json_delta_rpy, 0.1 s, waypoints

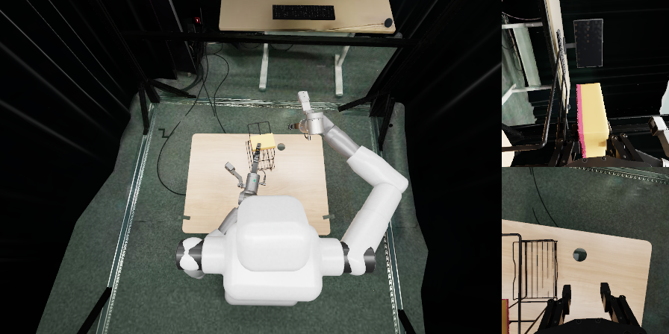R 575 -140 330, 46 13 -88, 19 -98 -4, 37. L 475 32 309, 99 -17 0, 0 0 100, 29. Camera 1 48 1345, 34 2 -94, 1 -100 -1

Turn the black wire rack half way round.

{"right": {"position": {"x": 0.5, "y": 0.0, "z": 0.3}, "rotation": {"roll": 0.0, "pitch": 0.0, "yaw": -0.1}}, "left": {"position": {"x": -0.8, "y": 0.3, "z": -15.8}, "rotation": {"roll": -0.2, "pitch": 0.1, "yaw": 0.1}, "grip": 0.25}}
